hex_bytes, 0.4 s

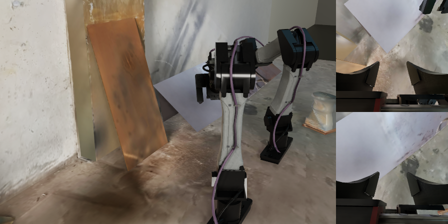R 291 477 1478, -25 49 84, 96 2 28, 87. L 161 464 1222, -12 50 86, 99 1 13, 87. Camera 631, -1 39 92, 100 1 0

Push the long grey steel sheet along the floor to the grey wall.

80E7E781081A83381F0068048087FF80A8167F4010
